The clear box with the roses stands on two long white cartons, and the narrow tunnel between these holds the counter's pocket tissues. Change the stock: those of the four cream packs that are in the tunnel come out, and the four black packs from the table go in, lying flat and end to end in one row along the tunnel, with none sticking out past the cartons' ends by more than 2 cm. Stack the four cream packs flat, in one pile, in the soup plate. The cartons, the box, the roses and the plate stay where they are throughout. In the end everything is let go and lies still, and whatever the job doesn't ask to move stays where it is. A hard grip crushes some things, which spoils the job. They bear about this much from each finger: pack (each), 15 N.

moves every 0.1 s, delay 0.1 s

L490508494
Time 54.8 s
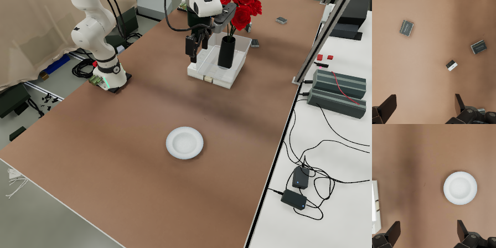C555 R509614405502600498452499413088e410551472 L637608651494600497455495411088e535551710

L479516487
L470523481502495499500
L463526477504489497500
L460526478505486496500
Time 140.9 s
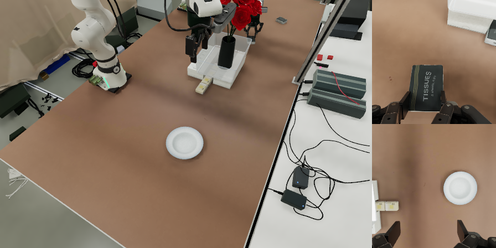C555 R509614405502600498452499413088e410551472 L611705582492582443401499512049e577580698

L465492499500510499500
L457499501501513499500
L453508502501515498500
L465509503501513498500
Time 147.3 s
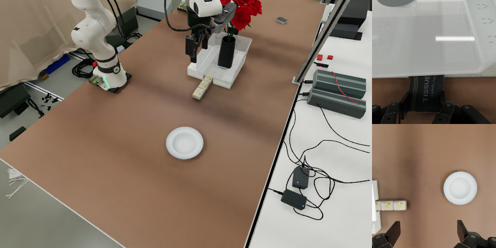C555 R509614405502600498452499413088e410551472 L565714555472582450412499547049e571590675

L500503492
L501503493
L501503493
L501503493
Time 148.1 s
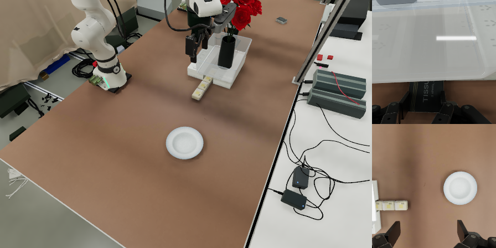C555 R509614405502600498452499413088e410551472 L565714554473582450412500547049e570590674

L500503499
L500502500
L500502500
hold
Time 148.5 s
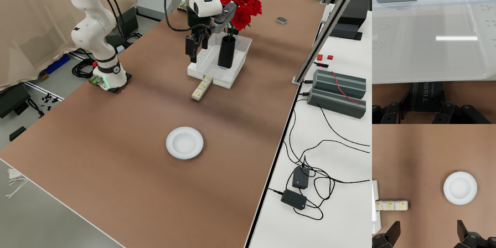C555 R509614405502600498452499413088e410551472 L565715554473582450412499547049e570590673

hold
hold
L500499500499500500519
L500499500499500500519
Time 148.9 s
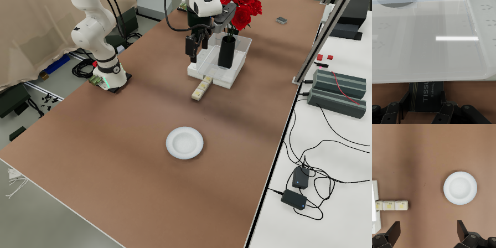C555 R509614405502600498452499413088e410551472 L565715554473582450412499547051e571591673

L500499500499500500517
L500499500499500500508
hold
hold
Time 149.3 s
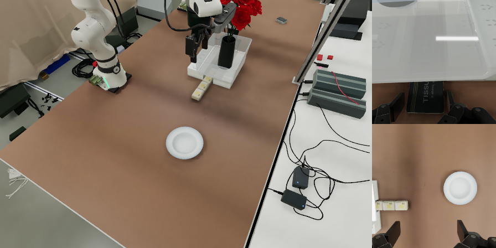C555 R509614405502600498452499413088e410551472 L565715554472582450412499547068e571591673

hold
hold
hold
hold
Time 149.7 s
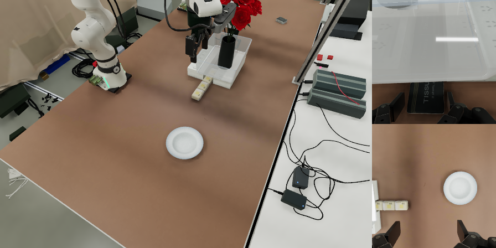C555 R509614405502600498452499413088e410551472 L565715553472582450412499547068e571591674

hold
L506489511
L513478521500499499500
L521473531502496499500
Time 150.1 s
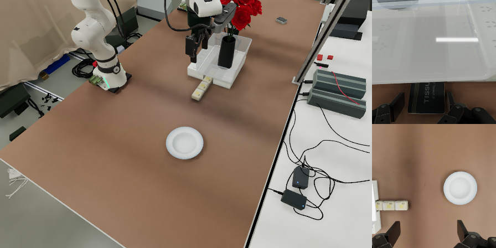C555 R509614405502600498452499413088e410551472 L567713554472581448412500547068e572589677

L526471541504493499500
L526471546505492499500
L516477539505494499500
L516480539506493499500
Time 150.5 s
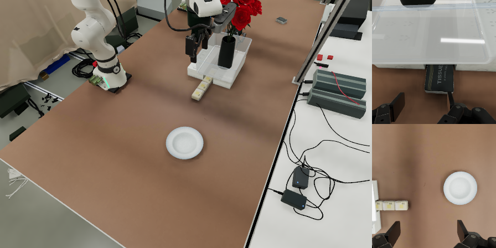C555 R509614405502600498452499413088e410551472 L576707562476581447409500541068e572584683

L517483540506492499500
L522483543506490500500
L518485537505491500500
L521486538505491500500
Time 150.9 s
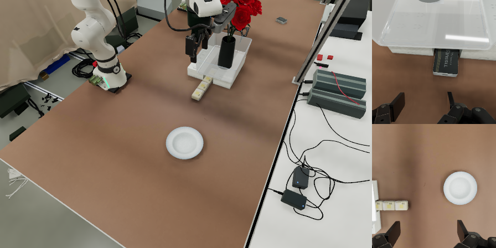C555 R509614405502600498452499413088e410551472 L584703571481583448406500534068e571578689

L522488539505490501500
L526488541505489501500
L519490534505490501500
L521490535505490501520
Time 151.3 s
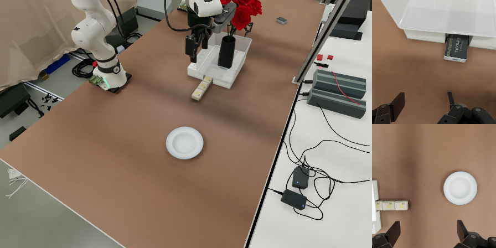C555 R509614405502600498452499413088e410551472 L592701579486584448404500527068e570574694

L521491536505490501520
L526491539505489501518
L520492533504490501509
L521492534504490501500
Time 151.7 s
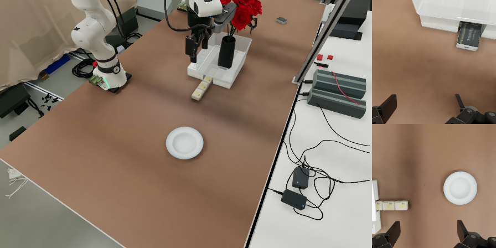C555 R509614405502600498452499413088e410551472 L600700588490585448402500519088e569572698

L522493535504490501500
L526492538504489501500
L520493532503490501500
L522493533503490501500
